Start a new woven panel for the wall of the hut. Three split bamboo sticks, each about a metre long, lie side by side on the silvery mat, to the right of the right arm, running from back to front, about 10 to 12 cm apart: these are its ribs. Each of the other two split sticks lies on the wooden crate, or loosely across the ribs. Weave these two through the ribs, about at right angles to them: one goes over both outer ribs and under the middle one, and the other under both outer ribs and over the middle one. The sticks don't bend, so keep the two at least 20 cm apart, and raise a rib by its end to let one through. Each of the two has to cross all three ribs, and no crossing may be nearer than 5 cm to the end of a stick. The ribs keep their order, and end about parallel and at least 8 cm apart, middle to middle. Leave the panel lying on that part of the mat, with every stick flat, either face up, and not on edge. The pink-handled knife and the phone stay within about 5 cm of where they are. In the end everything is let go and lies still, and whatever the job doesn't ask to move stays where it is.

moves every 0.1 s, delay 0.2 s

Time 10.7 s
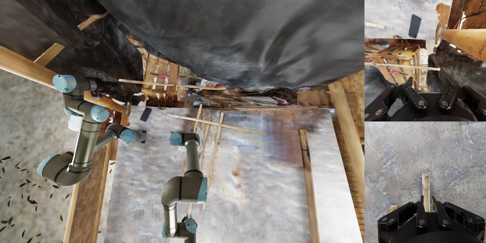C581 R505764074500600501403500525032 L362673349503587549400500505088

R521486515
R516489512
R508494505
R505497503
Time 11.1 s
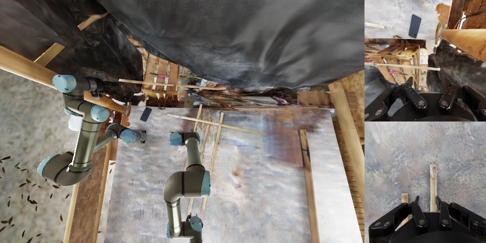C581 R514758081500600500403500524050 L362673349503587549400500505088

R501499501
hold
R493507502
R485514504500499500500
R477524506
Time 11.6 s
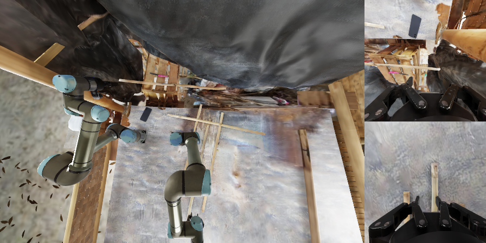C581 R515757082500600500403500524050 L362673349503587549400500505088

R475529506500498500500
R482530504
R491527502
R498520501
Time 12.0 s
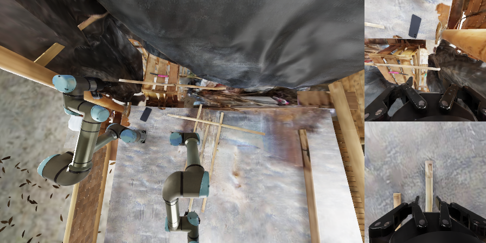C581 R508765084500600500403500523050 L362673349503587549400500505088

R499516501
R499513501
R500513501
R500508501
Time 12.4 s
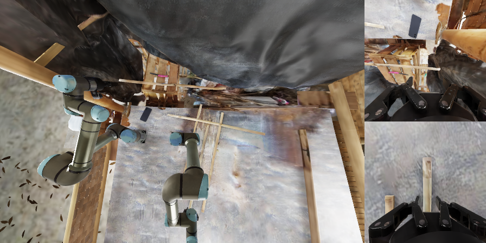C581 R507772084500600500403500523050 L362673349503587549400500505088

R500504501
R500502501501500500460
R500502501501500500460
R500502500501500500460
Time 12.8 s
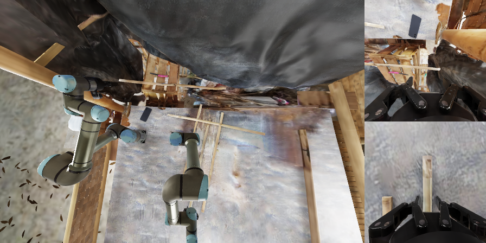C581 R507774084500600500403500523050 L362673349503587549400500505088

R500500500500500500466
R500500500500500500474
R500500500500500500474
R500500500500500500474
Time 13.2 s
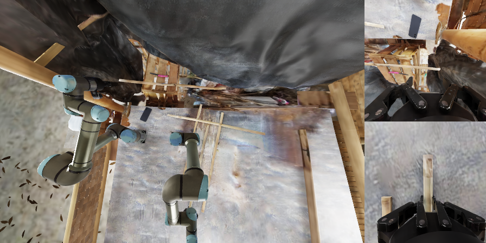C581 R507774084500600500403500523027 L362673349503587549400500505088

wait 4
R498492493
R496485486
R491486467
R487496456
R485501446
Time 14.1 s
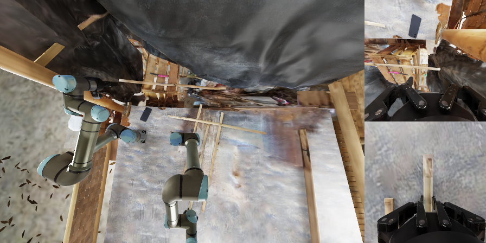C581 R506772082500600500403500522026 L362673349503587549400500505088

R485501446
R485500445
R485502446
R485502449
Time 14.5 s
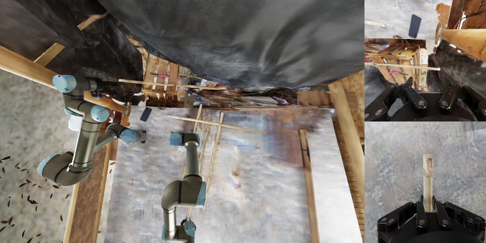C581 R501770062500600500403500522027 L362673349503587549400500505088

R486501451
R489501462
R492501471
R496501487
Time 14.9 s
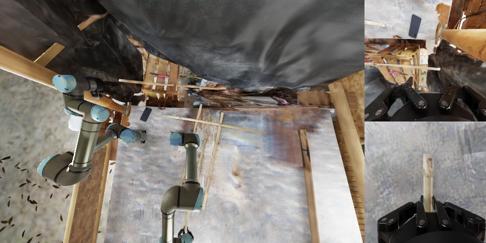C581 R496770044500600500403500523027 L362673349503587549400500505088

R498501494
hold
hold
hold
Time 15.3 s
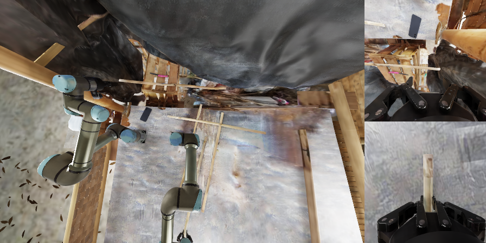C581 R494771039500600501403500523026 L362673349503587549400500505088

R499503499500499500490
R499504499500498500490
R499507499
R499509499
R499508500500500500524
R500505501500500500524
